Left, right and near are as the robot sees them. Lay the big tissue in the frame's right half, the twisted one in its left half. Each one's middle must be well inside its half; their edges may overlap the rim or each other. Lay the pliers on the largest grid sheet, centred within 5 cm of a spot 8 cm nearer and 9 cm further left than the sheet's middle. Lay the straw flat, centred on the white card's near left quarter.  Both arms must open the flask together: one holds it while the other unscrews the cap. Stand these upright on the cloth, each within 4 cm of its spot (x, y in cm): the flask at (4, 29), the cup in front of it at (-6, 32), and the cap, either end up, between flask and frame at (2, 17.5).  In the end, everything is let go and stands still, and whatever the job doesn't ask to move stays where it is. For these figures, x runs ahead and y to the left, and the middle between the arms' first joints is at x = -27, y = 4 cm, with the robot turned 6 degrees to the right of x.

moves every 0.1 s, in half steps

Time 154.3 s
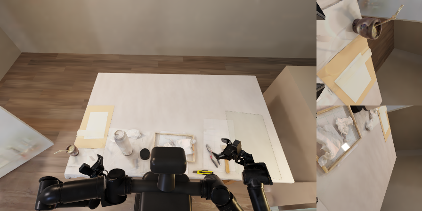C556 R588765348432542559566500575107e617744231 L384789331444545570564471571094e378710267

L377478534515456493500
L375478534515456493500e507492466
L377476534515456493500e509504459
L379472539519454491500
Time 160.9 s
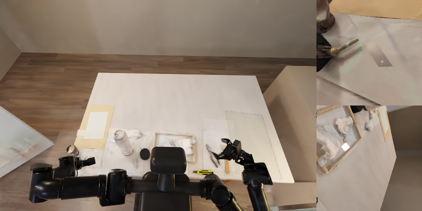C556 R588765348432542559566500575107e617744231 L353815334473588540520545413009e380690276

L498500500500500500514
L498500500500500500511
hold
hold
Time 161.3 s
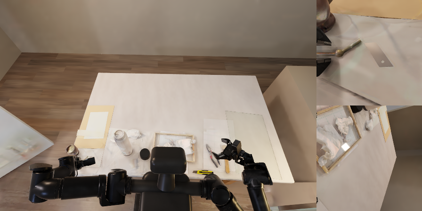C556 R588765348432542559566500575107e617744231 L353815334473588540520545413021e380689275

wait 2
L507474491
L513448483
L514436479
L516436481
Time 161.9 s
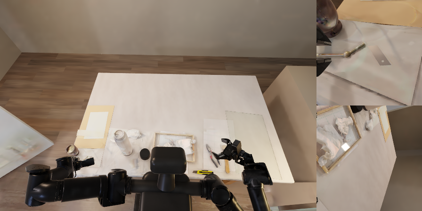C556 R588765348432542559566500575107e617744231 L355807331473588540519545413021e383683272

L509460489
L502486498
hold
hold
hold
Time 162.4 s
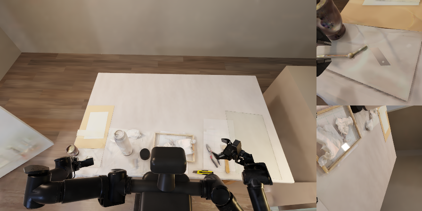C556 R588765348432542559566500575107e617744231 L356802330473588540519545413021e386678270

L489490511504484480540
L476480520507468460540
L453468530509462459540
L451468530509460457540
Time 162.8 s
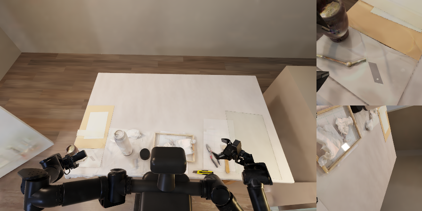C556 R588765348432542559566500575107e617744231 L352798333490592539550538422070e385681267

L455472533512458455539
L457474531510458455525
L460474529510460455511e483548491
L459474531510460455500e484550495
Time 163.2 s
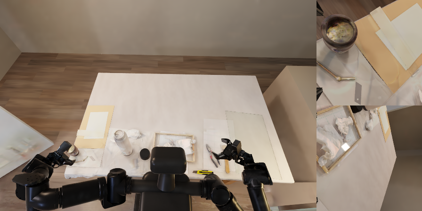C556 R588765348432542559566500575107e617744231 L345793339511589544581518445102e382688266

L459474531510460455500
L462476529509462457500
L475488516506478478500
L490500505500494496500
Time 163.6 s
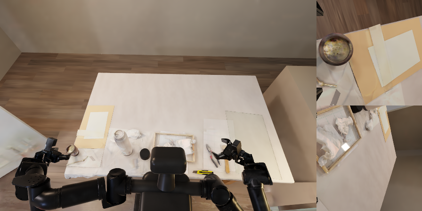C556 R588765348432542559566500575107e617744231 L339789343521583552593500463102e380694267

hold
hold
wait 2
L501524510
L502544520
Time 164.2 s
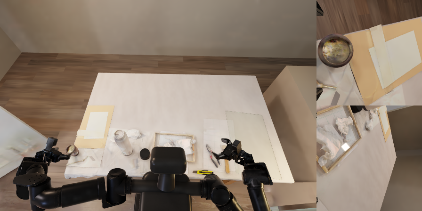C556 R588765348432542559566500575107e617744231 L339792345521583552593499464102e379697269

L510558527
L508560529
L508550525
L508538521
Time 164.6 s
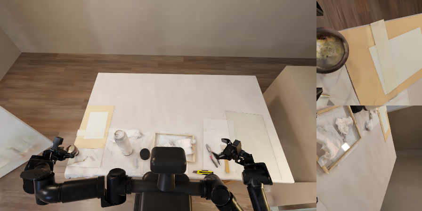C556 R588765348432542559566500575107e617744231 L341802350521583551593499464102e377704275

L507530519
L509530519
L505518510
L502506504
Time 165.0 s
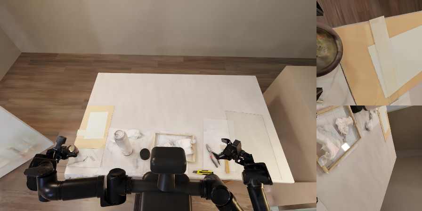C556 R588765348432542559566500575107e617744231 L342807353521583551593499463102e377707277

hold
hold
hold
hold
L500500500502500500460
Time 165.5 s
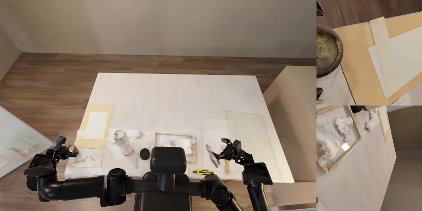C556 R588765348432542559566500575107e617744231 L342807353521583552593499464098e377707277

L500500500502500500460
L500502498500500502460
L500500500500500502476
L502500498500500500480
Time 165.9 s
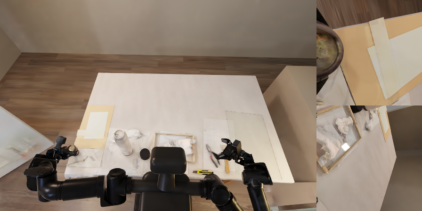C556 R588765348432542559566500575107e617744231 L341807353520583552593500464071e377707277

L502500498500500500480
L500500498500500500480
hold
hold
L500472500
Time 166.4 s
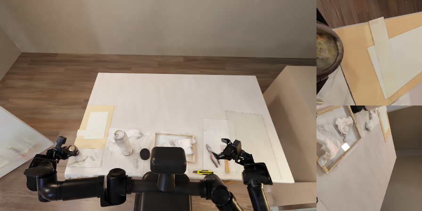C556 R588765348432542559566500575107e617744231 L342806353521583552593499464071e377706276

L502442500
L537436495502508500490
L575448486502518500490
L602474476500522500490
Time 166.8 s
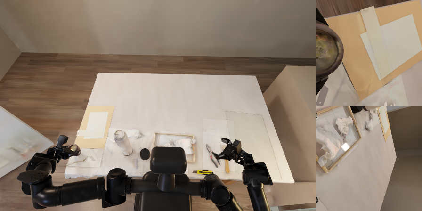C556 R588765348432542559566500575107e617744231 L352797350525583550590500456071e379697270

L607490472502522500490
L615500471502524498490e513478459
L613502467500524498490e513484459
L612498473502522498490
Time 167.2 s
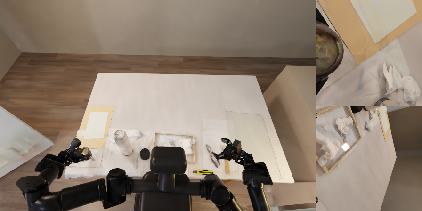C556 R588765348432542559566500575107e617744231 L375797343533583545581499442071e382692262

L612498473500522500490
L613498471500522500490
L613498471500524500490
L613500469500524498490e508494481
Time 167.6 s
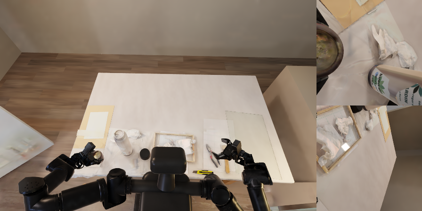C556 R588765348432542559566500575107e617744231 L396797338539583540572500430071e384688259

L613500469500522498490e506500480
L612498473502522500490
L612498473502524500490
L611502471500524498490
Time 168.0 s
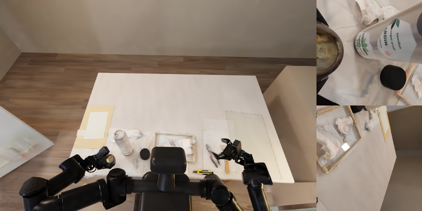C556 R588765348432542559566500575107e617744231 L421798331545583532558500418071e384688258

L611504471500522498490
L586522479500518498490e484532519
L561540485500514498490e478544526
L531544494
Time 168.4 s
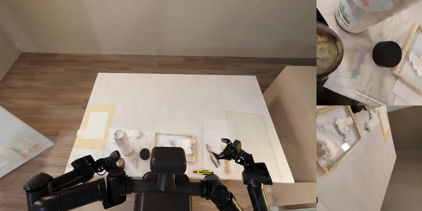C556 R588765348432542559566500575107e617744231 L436803327549583527548500412071e381693262

L516540497
L502524500
L502506500
hold
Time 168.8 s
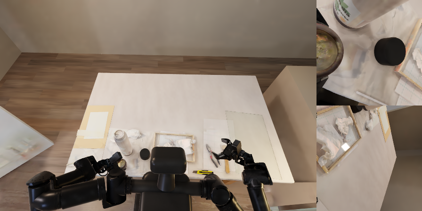C556 R588765348432542559566500575107e617744231 L437807326549583527548500412071e380696265

hold
L500500502500500500530
L500500502500500500530
L500500502500500500524
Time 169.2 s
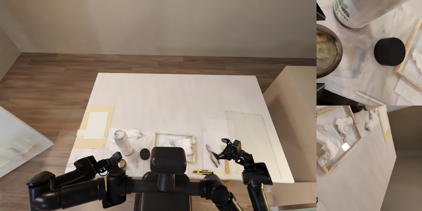C556 R588765348432542559566500575107e617744231 L437807327549583527548500412096e380696265

L500500500500500500507
hold
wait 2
L489476493
L477454488
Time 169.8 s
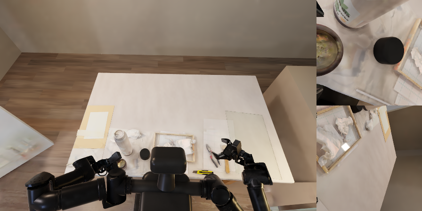C556 R588765348432542559566500575107e617744231 L436804326550583526547499412100e382693262

L459426483
L451408480
L441402481
L439402483e573446415
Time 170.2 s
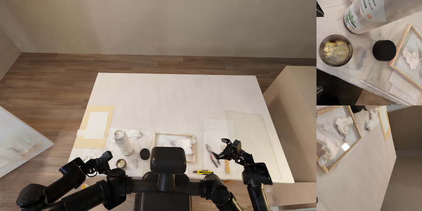C556 R588765348432542559566500575107e617744231 L427786320551582525547498412100e392679249

L445420488e562466433
L454438496
L476468498
L490490501
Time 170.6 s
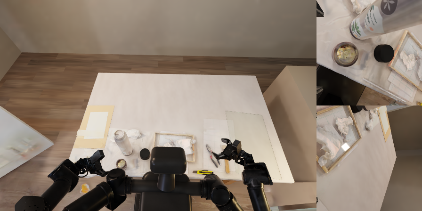C556 R588765348432542559566500575107e617744231 L420776319550583526548499412100e400675240

hold
hold
hold
hold
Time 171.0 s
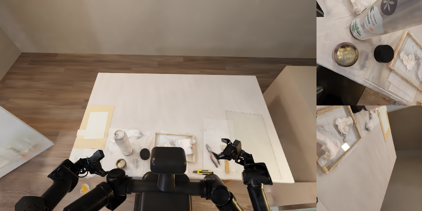C556 R588765348432542559566500575107e617744231 L420776319549583526548500412100e401675240

hold
hold
hold
hold
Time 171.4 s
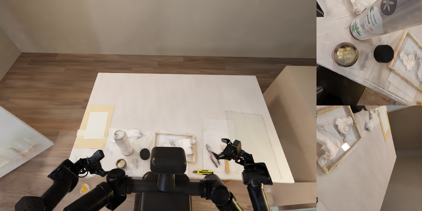C556 R588765348432542559566500575107e617744231 L420776319550583527548500412100e401675240

hold
hold
hold
hold
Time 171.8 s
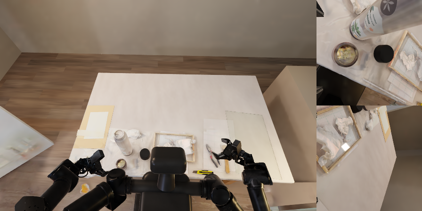C556 R588765348432542559566500575107e617744231 L420776319550583527548500412100e401675240

done
